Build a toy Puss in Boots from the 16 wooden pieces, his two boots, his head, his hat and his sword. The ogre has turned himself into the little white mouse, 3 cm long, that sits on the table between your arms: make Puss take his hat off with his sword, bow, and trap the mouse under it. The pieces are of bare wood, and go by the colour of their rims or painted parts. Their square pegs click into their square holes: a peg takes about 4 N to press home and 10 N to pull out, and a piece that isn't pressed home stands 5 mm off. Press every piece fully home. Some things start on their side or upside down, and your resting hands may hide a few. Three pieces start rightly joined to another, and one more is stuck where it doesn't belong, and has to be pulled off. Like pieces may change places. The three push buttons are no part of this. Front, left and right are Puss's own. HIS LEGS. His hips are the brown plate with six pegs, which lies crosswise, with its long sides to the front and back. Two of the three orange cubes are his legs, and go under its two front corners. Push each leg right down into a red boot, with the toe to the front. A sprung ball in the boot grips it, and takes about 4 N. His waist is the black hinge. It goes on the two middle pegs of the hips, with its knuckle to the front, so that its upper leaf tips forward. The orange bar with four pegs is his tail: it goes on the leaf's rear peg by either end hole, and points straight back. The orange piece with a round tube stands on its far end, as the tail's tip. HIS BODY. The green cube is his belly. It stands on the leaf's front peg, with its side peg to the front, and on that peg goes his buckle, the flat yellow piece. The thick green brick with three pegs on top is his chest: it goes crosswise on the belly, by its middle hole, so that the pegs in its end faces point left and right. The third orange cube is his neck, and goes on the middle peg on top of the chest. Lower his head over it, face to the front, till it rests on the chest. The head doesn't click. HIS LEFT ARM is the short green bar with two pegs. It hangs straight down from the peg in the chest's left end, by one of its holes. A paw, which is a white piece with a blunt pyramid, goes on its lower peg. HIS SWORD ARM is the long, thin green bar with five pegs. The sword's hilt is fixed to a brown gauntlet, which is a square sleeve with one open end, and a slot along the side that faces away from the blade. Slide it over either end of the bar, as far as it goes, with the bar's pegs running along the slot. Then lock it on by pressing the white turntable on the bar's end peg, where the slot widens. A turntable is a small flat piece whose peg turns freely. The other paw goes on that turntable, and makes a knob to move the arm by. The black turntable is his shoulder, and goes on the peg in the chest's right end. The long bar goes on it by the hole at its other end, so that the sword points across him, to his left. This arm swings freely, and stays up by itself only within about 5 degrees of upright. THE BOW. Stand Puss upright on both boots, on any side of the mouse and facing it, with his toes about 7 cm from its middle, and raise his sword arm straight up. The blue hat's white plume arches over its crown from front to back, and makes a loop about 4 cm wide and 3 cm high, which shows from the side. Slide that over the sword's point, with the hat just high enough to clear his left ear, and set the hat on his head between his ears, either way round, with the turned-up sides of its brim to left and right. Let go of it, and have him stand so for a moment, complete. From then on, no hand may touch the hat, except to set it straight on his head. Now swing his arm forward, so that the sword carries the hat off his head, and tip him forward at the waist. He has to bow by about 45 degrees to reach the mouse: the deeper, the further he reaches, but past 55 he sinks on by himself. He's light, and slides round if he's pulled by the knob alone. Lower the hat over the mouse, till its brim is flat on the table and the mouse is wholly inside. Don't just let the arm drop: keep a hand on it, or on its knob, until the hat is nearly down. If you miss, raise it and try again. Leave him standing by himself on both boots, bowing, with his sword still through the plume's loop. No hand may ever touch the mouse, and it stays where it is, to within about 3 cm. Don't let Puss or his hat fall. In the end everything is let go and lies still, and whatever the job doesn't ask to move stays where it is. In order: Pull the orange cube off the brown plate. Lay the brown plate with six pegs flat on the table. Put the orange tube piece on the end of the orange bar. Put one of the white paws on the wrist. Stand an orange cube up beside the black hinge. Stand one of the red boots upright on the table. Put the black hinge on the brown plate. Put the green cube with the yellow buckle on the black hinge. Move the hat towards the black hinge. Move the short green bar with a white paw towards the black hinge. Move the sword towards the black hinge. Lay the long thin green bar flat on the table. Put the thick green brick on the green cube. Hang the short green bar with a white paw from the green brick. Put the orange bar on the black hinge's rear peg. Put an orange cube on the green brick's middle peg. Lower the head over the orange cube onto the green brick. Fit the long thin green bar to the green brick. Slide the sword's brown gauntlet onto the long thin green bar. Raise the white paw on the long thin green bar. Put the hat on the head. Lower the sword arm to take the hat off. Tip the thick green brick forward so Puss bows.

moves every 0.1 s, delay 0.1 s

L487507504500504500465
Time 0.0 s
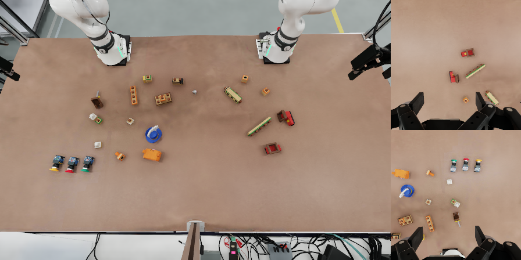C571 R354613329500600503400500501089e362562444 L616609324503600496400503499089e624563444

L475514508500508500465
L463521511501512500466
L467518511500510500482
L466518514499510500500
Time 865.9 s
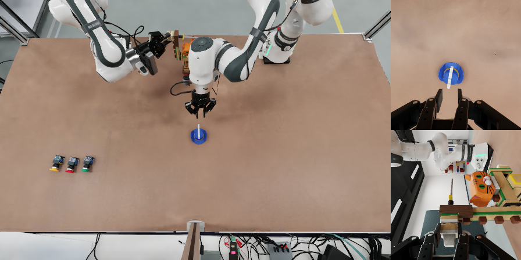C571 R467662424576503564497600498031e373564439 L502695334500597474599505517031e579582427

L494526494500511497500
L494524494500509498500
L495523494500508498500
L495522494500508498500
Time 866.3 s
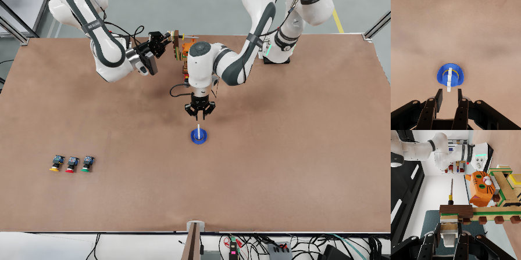C571 R467662424576503564497600498031e373564439 L501699333501596474600501510031e578584426

L495522495500508498500
L495522495501508498500
L495520495501506499500
L495517495501505500500
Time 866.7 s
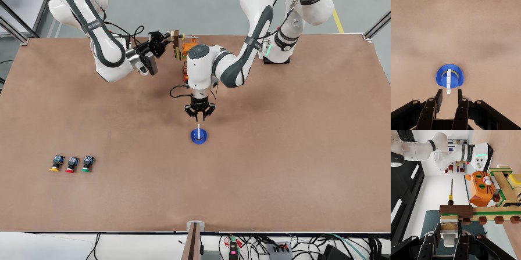C571 R467662424576503564497600498031e373564439 L501702333502596474600499506031e577585425

L495514495501504500500
L496513496501504500500
L496513497501504500500
L496513497501504500500
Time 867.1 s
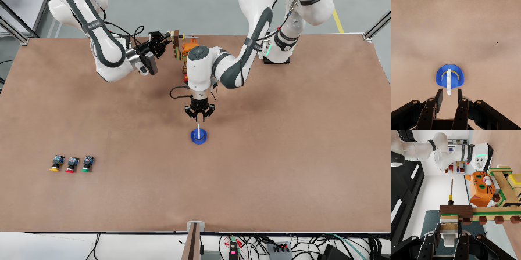C571 R467662424576503564497600498031e373564439 L501702333502596474600499504031e576586424

L496512497
L497509497
L497505499
L498501500
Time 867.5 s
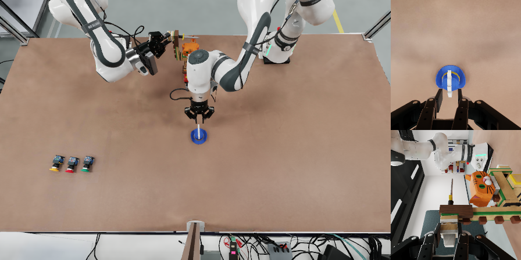C571 R467662424576503564497600498031e373564439 L501706331502597474600499501031e575587423

L499498502
L500497502
L501498502
L501498502
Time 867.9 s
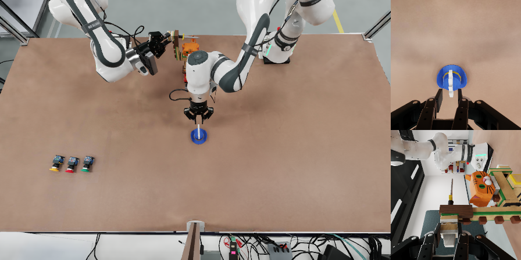C571 R467662424576503564497600498031e373564439 L500706331501596474600499501031e575588423

L501498503
L501498503
L501498503
L501498503
L501498503
L500513499501498501500
L498528496501497500500
L497539493501497500500
L497544490
L495543487
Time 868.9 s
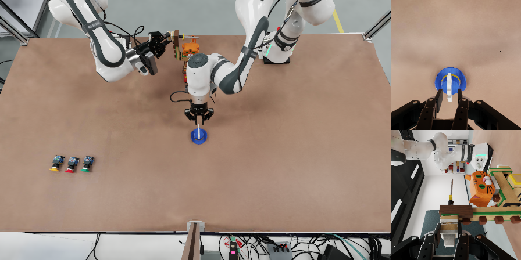C571 R467662424576503564497600498031e373564439 L501712331502597475600499503031e573590421

L494534487
L493526488
L493518490
L493513492
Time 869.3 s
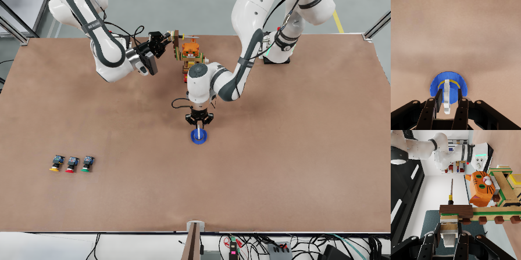C571 R467662424576503564497600498031e373564439 L501719329502597475600498503031e571595419

L493510493
L494509494
L495509495
L495509495
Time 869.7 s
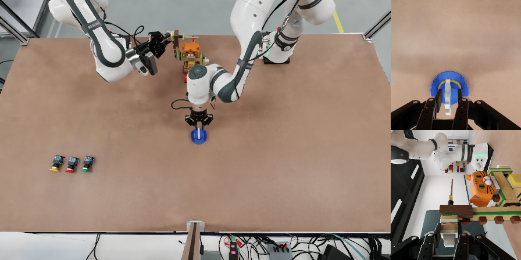C571 R467662424576503564497600498031e373564439 L501720329502597475600498503031e570596418

L495509495499498501470
L495509495499498501470
L496508495499498501472
L497506497500499501488
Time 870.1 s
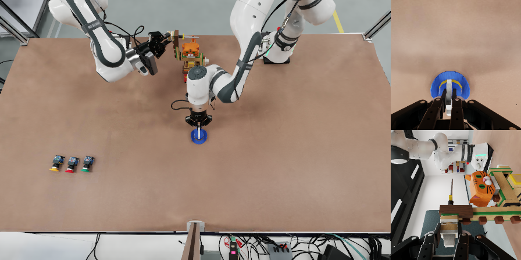C571 R467662424576503564497600498031e373564439 L500721328502597475600499504009e570596418

L499505498500499500492
L500505500500499500492
L500505500500500500492
L501505501
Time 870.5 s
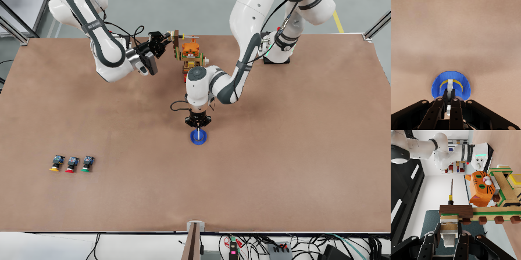C571 R467662424576503564497600498031e373564439 L499721327501597475600500504009e570597417

L501505501
L501505501
L501505501
L501499501
L501493501
L501469501
L501445501
L502447502
L506454505
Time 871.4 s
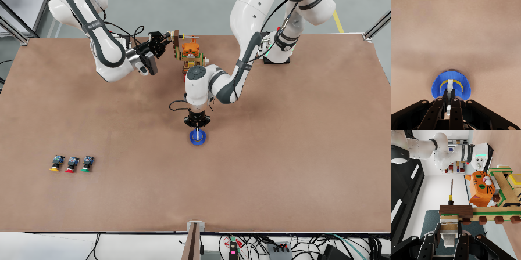C571 R467662424576503564497600498031e373564439 L497715326500597474600501505009e571596418

L509469507
L510481508
L511487508501501497492
L511488508501501497492
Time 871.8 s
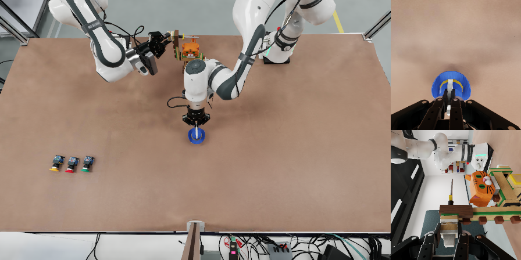C571 R467662424576503564497600498031e373564439 L497710326500597474600501506009e573593419

L510488506
L508488505
L506491504
L504496503
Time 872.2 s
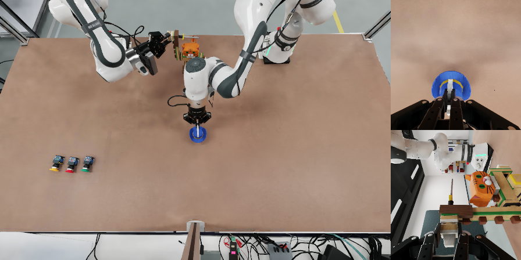C571 R467662424576503564497600498031e373564439 L499707327502597475600500505009e574591419

L502500501
L500503500
L499503498
L498502498
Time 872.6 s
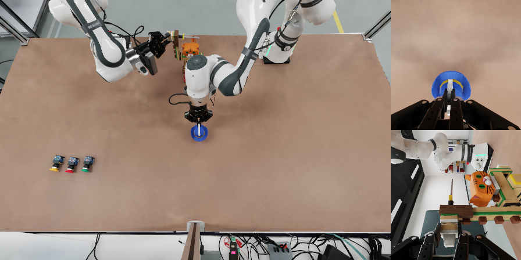C571 R467662424576503564497600498031e373564439 L500707328502597475600499505009e575590420

L497502497
L497502497
L497502497
L497501497
L497501497
L497502497
L501485512
L505469528499502500492
L509462540
L515459551
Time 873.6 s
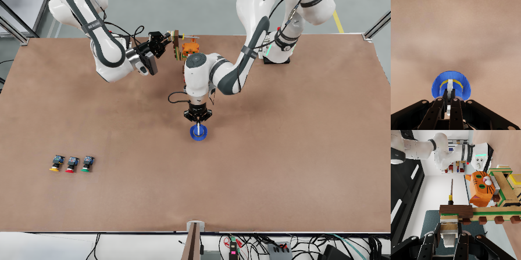C571 R467662424576503564497600498031e373564439 L498703331502596474600499502009e577587422

L521462556
L522473545
L524477544
L524479543502499499492
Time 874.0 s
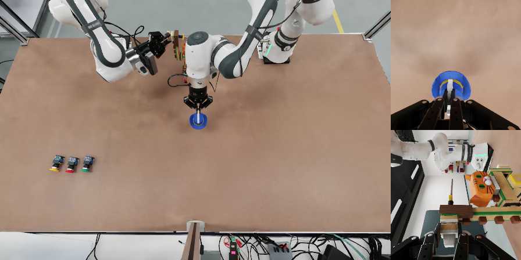C571 R467662424576503564497600498031e373564439 L500694343500596473600500501009e583579429

L524478547
L521481540
L520479542
L521478545
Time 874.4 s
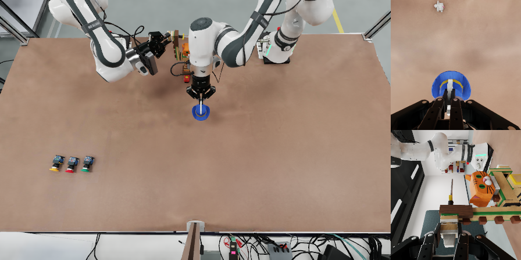C571 R467662424576503564497600498031e373564439 L503689353501597474600499500009e589573434

L522477549
L519481541
L520480543501499499492
L521479545
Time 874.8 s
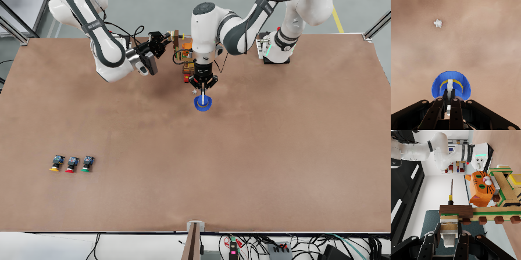C571 R467662424576503564497600498031e373564439 L506684363501597474600499500009e596569439

L521478549
L518481541
L519480542
L521480544
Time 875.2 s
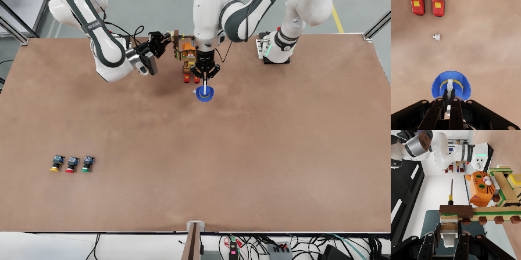C571 R467662424576503564497600498031e373564439 L508680374502597474600498499009e603566443

L522479548501499500492
L519483540
L519482541
L520481543500499500492
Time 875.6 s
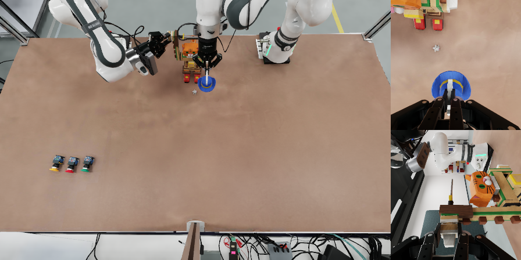C571 R467662424576503564497600498031e373564439 L510675385501597474600498499009e611564446

L521480548
L518483539
L519482540501499500492
L519482541501499499492
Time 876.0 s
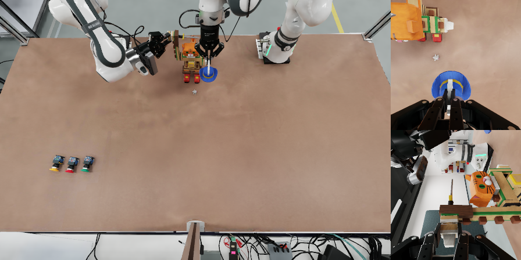C571 R467662424576503564497600498031e373564439 L513671396502597474600498498009e617563449

L520481546
L517484539
L516484542501499500492
L517483543
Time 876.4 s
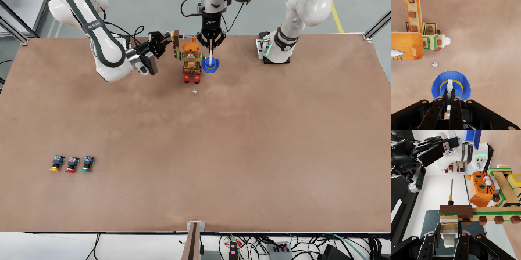C571 R467662424576503564497600498031e373564439 L515666406503596473600497497009e623562452

L518482549502499500492
L516485541
L513485543502499501492
L511486544503499501492
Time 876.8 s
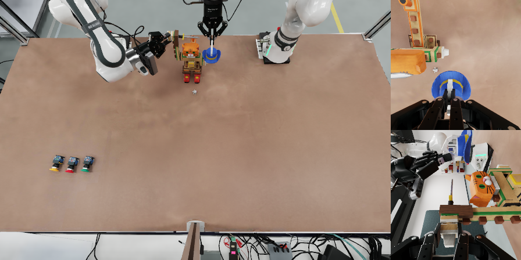C571 R467662424576503564497600498031e373564439 L516662416502596472600496496009e628562454

L509487545504499500492
L509488543504499500492
L502492532504498500492
L497495521504498500492
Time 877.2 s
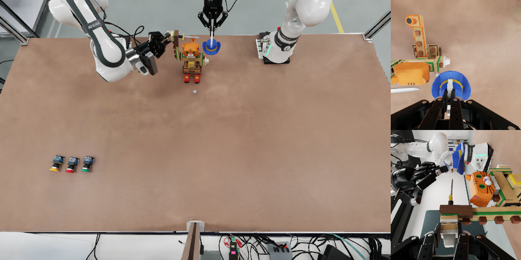C571 R467662424576503564497600498031e373564439 L516659425502596471600497494009e630562455

L494497514504497500492
L492498512505497499492
L490500512505497499492
L489502512505497498492
